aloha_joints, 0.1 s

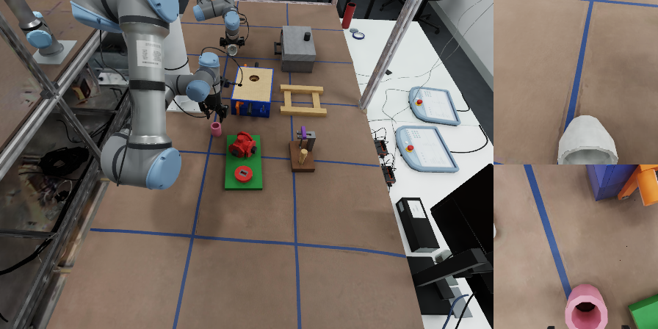R joints 15 -88 128 -87 102 7, 224 -266 99, 0 0 -100, 95 -30 0, 63. L joints -17 -102 -120 -57 -97 -170, 241 398 67, -8 56 -82, 99 14 0, 88. Camera 421 -1147 986, -3 58 -82, 100 6 1
[-0.303, -1.787, -2.096, -1.003, -1.701, -2.967, 1.00, 0.268, -1.530, 2.233, -1.519, 1.782, 0.125, 0.72]

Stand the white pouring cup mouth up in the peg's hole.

[-0.302, -1.754, -2.058, -1.071, -1.710, -2.981, 1.00, 0.268, -1.530, 2.233, -1.519, 1.782, 0.125, 0.72]
